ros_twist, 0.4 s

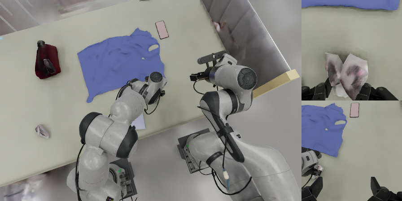R 350 -362 404, 49 0 -87, -1 -100 0, 89. L 408 -137 34, -1 1 -100, -26 -97 -1, 51. Camera 76 3 1226, 25 -9 -96, -32 -95 0

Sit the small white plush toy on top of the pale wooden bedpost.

right_twist: {linear: {x: 0.000, y: 0.000, z: 0.000}, angular: {x: 0.00, y: 0.00, z: 0.00}}
right_gripper: {position: 0.089}
left_twist: {linear: {x: -0.001, y: 0.001, z: -0.001}, angular: {x: 0.00, y: 0.00, z: 0.00}}
left_gripper: {position: 0.012}
